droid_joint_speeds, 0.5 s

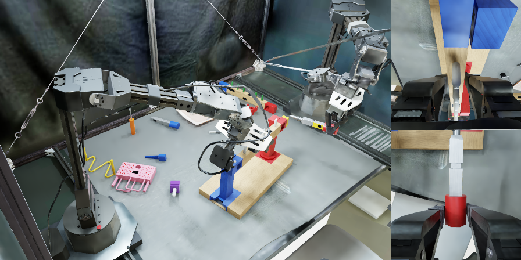R joints 41 9 -11 -12 91 120, -241 -135 226, 15 11 -98, 21 -98 -8, 23. L joints -22 3 16 22 47 135, -115 23 162, 10 -49 -87, 98 19 1, 20. Camera -573 586 755, 63 -49 -60, -62 -79 0

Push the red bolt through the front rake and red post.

[0.05, 0.08, 0.20, -0.02, -0.11, 0.15, 1.00, 0.00, 0.00, 0.00, 0.00, 0.00, 0.00, 1.00]
